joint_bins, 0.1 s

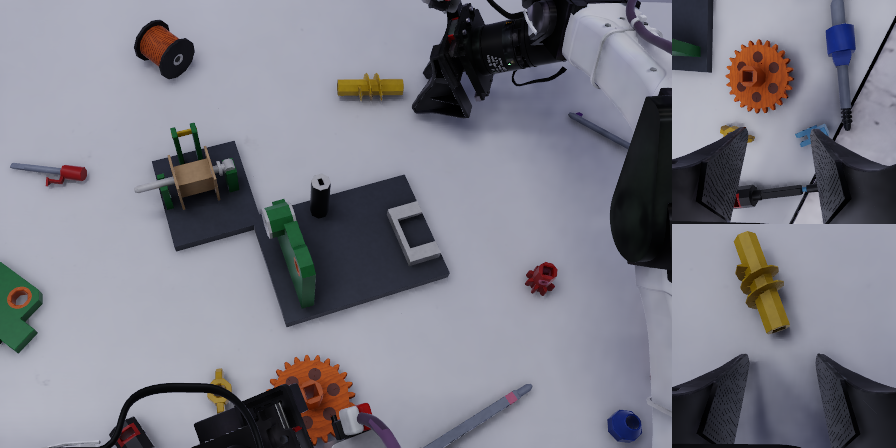R joints 4 151 128 -39 -51 -53, 565 -145 29, 23 79 -56, 95 -31 -4, 54. L joints -83 68 41 -23 -21 -2, 99 26 116, 43 -55 -71, -89 -38 -24, 51. Camera 3 12 706, 47 -5 -88, -1 -100 5

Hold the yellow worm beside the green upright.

128 128 128 129 128 129 154 124 132 120 146 126 120 150
